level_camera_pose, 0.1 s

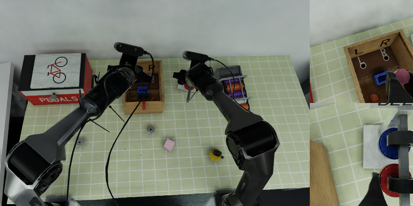R 173 792 463, 9 90 43, 98 1 -21, 52. L -39 679 433, 18 75 64, 96 1 -27, 15. Camera 909, 4 91 42, 100 -4 0
R543698366509590543598501479052 L490670358518575564596501473015

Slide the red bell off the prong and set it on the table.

R544699366509590543598500478053 L490670358518575564596501473000
